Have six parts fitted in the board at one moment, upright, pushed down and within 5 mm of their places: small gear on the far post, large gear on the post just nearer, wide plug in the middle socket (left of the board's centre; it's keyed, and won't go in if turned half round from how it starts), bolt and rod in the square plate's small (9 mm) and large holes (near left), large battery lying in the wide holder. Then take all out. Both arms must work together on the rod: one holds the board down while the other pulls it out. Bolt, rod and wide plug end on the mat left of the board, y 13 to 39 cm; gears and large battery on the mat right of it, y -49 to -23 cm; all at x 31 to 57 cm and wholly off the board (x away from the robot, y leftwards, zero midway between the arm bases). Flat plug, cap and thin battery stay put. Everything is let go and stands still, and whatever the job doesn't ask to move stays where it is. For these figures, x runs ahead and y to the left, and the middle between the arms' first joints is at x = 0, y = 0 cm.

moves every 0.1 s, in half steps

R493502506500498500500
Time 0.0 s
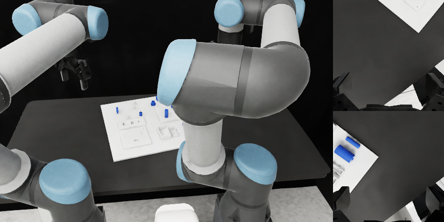C535 R556628487502600499582498443085 L432628470499600501581501441085

R486504513500494500500
R464508532500486500500
R446514549500480500500
R417520575500468500500
R393526596499460502500
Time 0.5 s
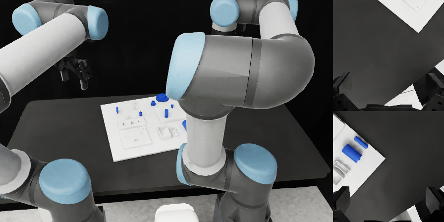C535 R551629493502600500587498450085 L432628470499600501581501441085

R374532615499452502500
R358536628499446502500
R350538636499442502500
R345540638499440502500
R342540639499440502500
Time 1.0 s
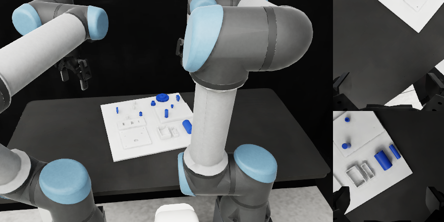C535 R531634512501600500597499475085 L432628470499600501581501441085

R341542641499440502500
R341542641499440502500
R341542641500440500500
R350540631500442500500
R358538622500446500500
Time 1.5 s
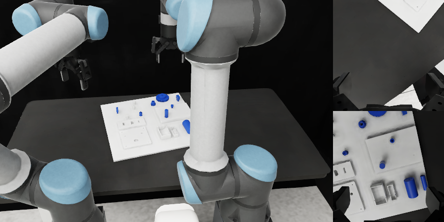C535 R508639533500600500600500506085 L432628470499600501581501441085

R379534604500454500500
R396530590499460502500
R421524566497470501500
R442518549497478501500
R463514530498486499500
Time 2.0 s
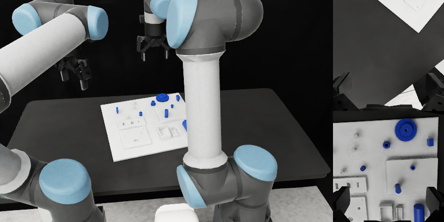C535 R493643546500600500597500525085 L432628470499600501581501441085

R478510516498492499500
R488508508
R493506501
R496504498
R498504499
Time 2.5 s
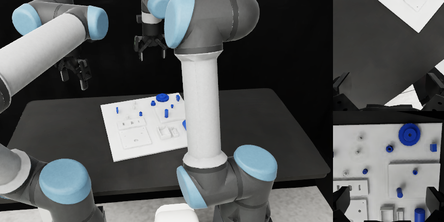C535 R491643548500600500596500527085 L432628470499600501581501441085

R499504497
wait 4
R503510503
R503520508
R509546519
R516572529
